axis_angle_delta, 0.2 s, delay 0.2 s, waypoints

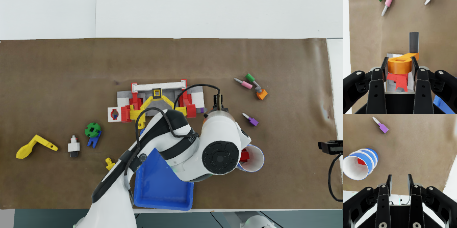R 429 -454 307, -1 0 -100, 9 -100 0, 32. L 555 -166 193, 40 -22 -89, -92 -8 -39, 40. Camera 459 2 858, 12 0 -99, -1 -100 0

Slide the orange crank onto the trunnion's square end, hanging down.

right position: 0.0 0.0 0.0; rotation: 0.36 -0.55 -0.75 0.8; gripper: 3.3
left position: -0.3 -1.1 0.8; rotation: 0.24 -0.72 -0.65 2.5; gripper: 0.0
